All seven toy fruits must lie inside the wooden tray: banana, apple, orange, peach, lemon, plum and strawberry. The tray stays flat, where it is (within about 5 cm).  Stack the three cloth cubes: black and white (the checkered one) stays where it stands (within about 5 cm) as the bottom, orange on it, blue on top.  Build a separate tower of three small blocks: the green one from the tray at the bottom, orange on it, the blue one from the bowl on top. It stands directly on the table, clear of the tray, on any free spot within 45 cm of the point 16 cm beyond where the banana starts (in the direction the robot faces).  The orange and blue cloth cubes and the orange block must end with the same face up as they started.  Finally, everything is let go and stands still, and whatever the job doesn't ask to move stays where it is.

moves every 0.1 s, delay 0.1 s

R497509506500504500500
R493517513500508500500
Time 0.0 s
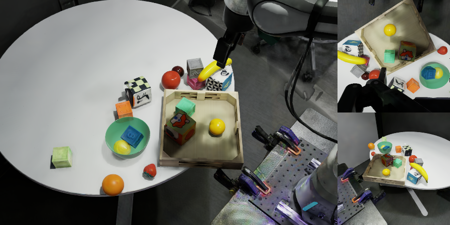C555 R538661406497600506444503417087e637592331

R488528522501513501500
R485535529501516501500
R485540533501517501500
R484541534502518500500
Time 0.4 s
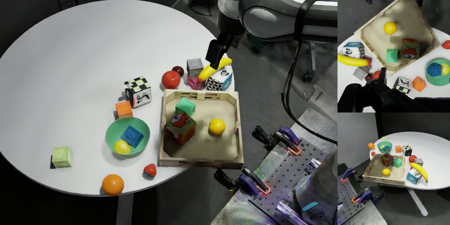C555 R535668411496600506436502423087e633590334

R484540533502519500500
R484539533502519500500
R488529526502514500500
R488529527503514499500
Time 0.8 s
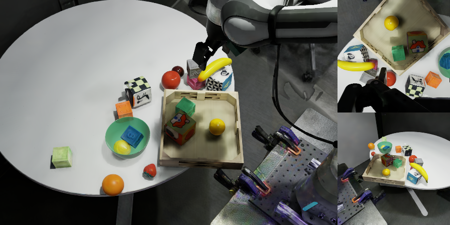C555 R531680419497600506424501435087e624588340

R487529529503515499500
R485532532503517500500
R487526527502514500500
R486527529502514500500
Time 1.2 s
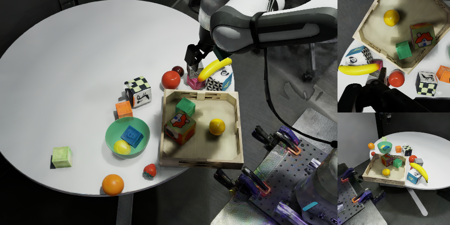C555 R528689425497600508415502447087e617587345

R484528532502516500500
R482531535503517500500
R484525529502514499500
R484528530502514499500
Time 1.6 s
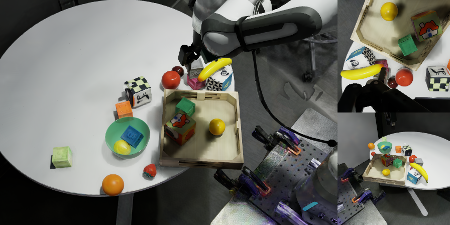C555 R524698432498600509409502460087e609587353

R482529532502515500500
R481532535503517500500
R484526529502513500500
R483529530502514500500
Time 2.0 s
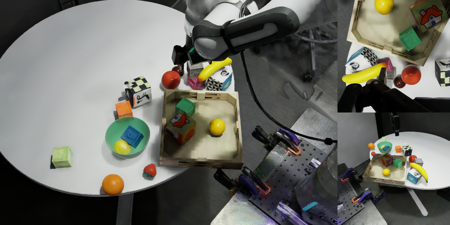C555 R521707438500599510404502473088e602588361

R482530531502515500500
R481533535502517501500
R484527530502513500500
R484529531502514500500
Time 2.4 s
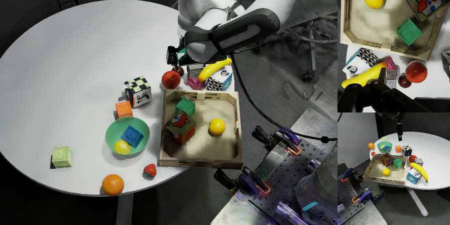C555 R517715445501599511401502487088e594591369

R483531533502515500500
R482534536502517501500
R484528531502513501500
R484530532502514500500
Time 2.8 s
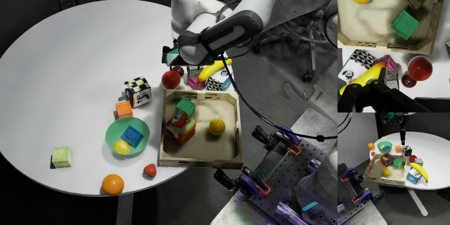C555 R514724451502599511400502501088e587596377

R482532533502515500500
R480535535502517500500
R483529530502513500500
R483529530503513500500
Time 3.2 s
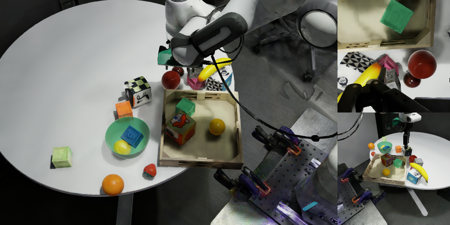C555 R510733458503599511401501515088e581602384

R484527529503512500500
R484525528503512500500
R485522526503511500500
R487519523503509500500
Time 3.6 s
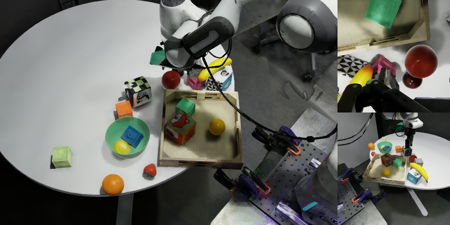C555 R507741464504599511403501526088e575609390

R490513518502507500500
R491510515502506500500
R492508514502505500500
R493507513502505500500
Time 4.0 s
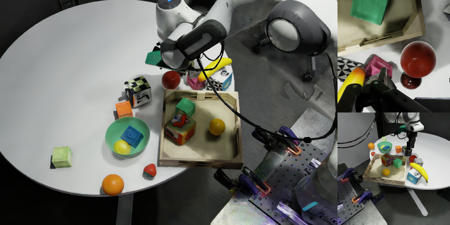C555 R505746468505599512405501532088e572613393

R493508512502505500500
R494508512501505500500
R493508512501505500500
R494507511501504500500
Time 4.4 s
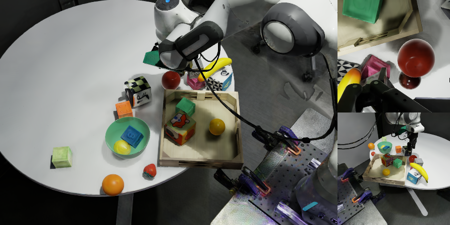C555 R504748470505599512407501536088e570616394

R495505509501503500500
R496503506
R497501505
R497500504
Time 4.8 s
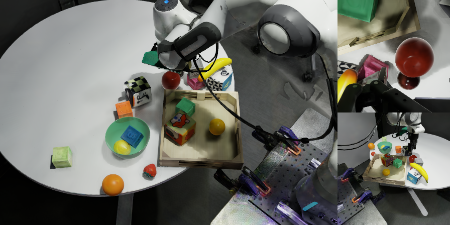C555 R503749471505599512407500537088e569617395

R497499504
R497500504
R498500502
hold
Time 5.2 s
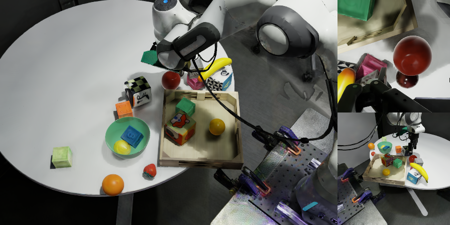C555 R503749472505599513407500538088e569618395

hold
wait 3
R500509502
R499518505
R500531507
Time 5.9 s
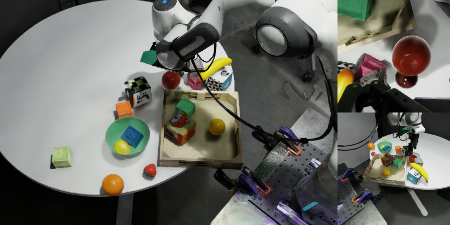C555 R502750472505599513408500538088e568619395

R500539508
R498535508
R497531508
R496526508
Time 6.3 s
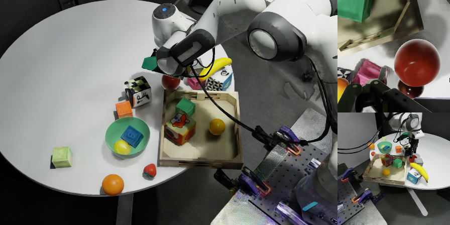C555 R504759473507599512408502539088e565624398

R496521508
R496517507
R497515506
R498513505
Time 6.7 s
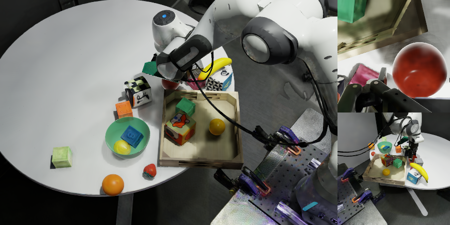C555 R504766474507599512408502539088e563629400

R498512504
R498511504
R498508503
R498506503
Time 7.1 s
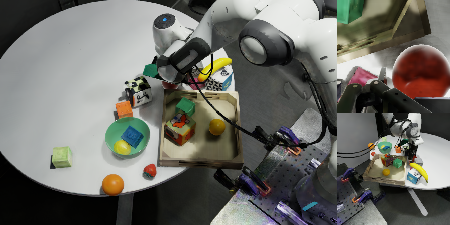C555 R504769474507599512408502539088e563631401

R498504503
R498503503
R498502502
R498502502
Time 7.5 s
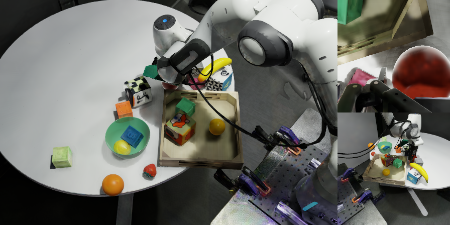C555 R504770475507599512408502539088e562631401

R499502501
hold
hold
R502500499500500500460
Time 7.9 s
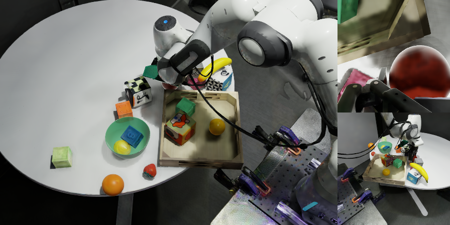C555 R503771475506599513408500539088e562632401

R503500498500500500460
R503500498499500500460
R503500498499500500460
R503500498499500500460
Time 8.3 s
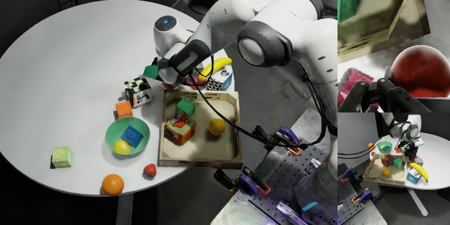C555 R503771475506599513408500539075e562632401

R503500498499500500460
R502500497
R502500497
R502500497
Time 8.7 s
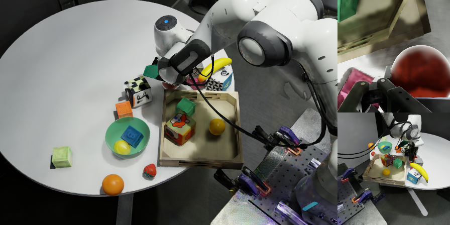C555 R503771476505599513408500539075e562632401

R502500497
R502500497
R502500497
R502500497
R502500497
R502500497
R501500497
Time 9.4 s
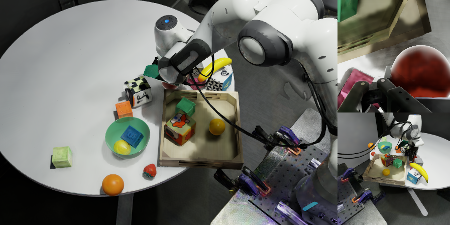C555 R504771475505599513408500539075e563632402

R501500497
R500500498
hold
hold
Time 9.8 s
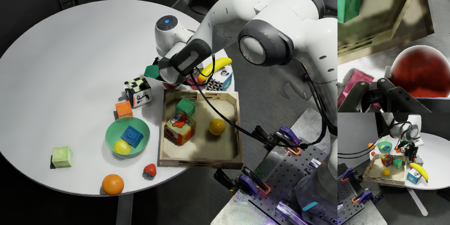C555 R504771475505599512408500539075e563631402

hold
R503489496
R506478492
R505457493501498500490
R503436497501496500490
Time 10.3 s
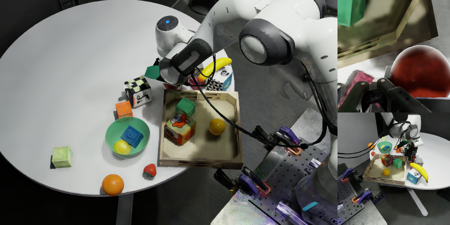C555 R505770473506599512408501539075e564629401

R506420496501495500490
R512413493501494500490
R523428484501494500490
R532445477500493500490
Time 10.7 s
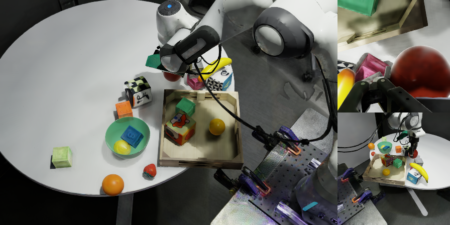C555 R506752472505599513406500534075e569618396

R537462473500494500490
R540479472500495500490
R540490473501495501490
R539496474502495502490
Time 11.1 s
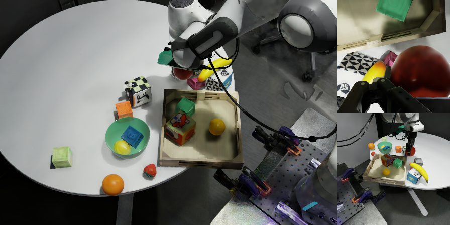C555 R516743464505599511404502528075e577607389

R539501476503495502490
R538503478503496502490
R535502482504496501490
R534505485504496501490
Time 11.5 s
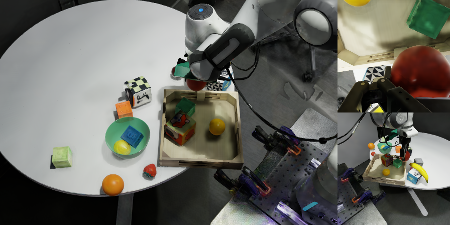C555 R528746454505599510403502524075e582602385

R533509487504495502490
R531511489504495502490
R527518492504495502490
R521522496504495502490
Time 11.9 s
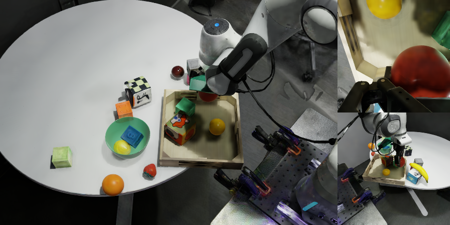C555 R538753446504599510402502520075e584601384

R515523500504495502490
R508519505504496501490
R502519510503497501490
R497518514503497501490
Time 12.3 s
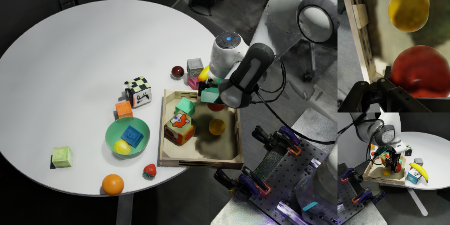C555 R545759442503599511401501516075e583602386

R494517516504498501490
R494514517504498501490
R493512518504498501490
R492510518504499501490
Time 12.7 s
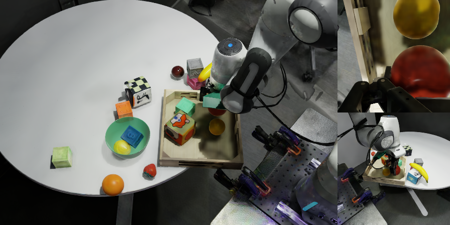C555 R546764440503599510401501515075e581604388

R492510519504499501490
R491510520504499501490
R491507520504499501490
R491505520504499500490
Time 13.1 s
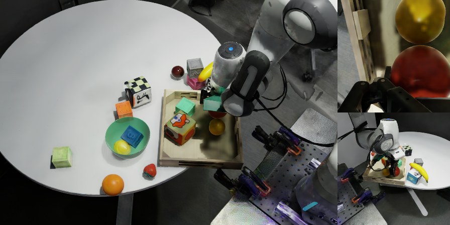C555 R547767440502599510401501514075e579606390

R491503520504499500490
R491502520504499501490
R491501520504499501490
R491501520504500501490
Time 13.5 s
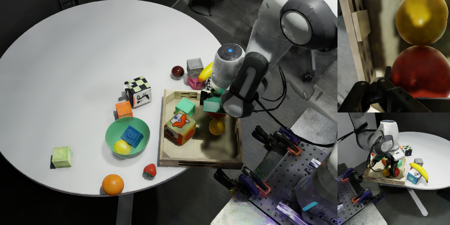C555 R547769439503599510401501514075e578607390

R491501520504500501490
R491501520504500501490
R492501517504500500490
R494502511502500500514
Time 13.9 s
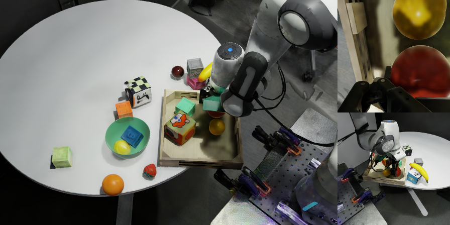C555 R546768442502599512401500513075e578608391

R496502504501501500512
R498501500500501500512
R500500498500501500507
R501499498
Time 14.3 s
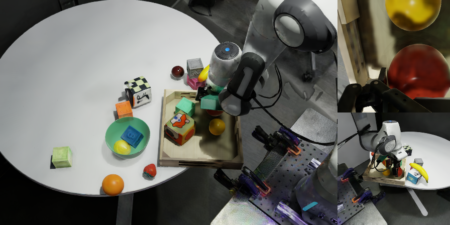C555 R544769445502599514401500513087e576609391

R502499498
R502499498
R502499498
R502499498
R502499498
R502499498
R501499498
R501499498
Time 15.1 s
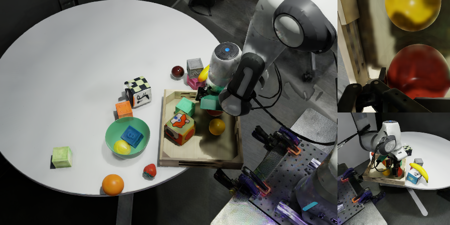C555 R544769445502599514401500514087e576609391

R501498499
R500498499
R503488494
R505477489
R501459492498493500500
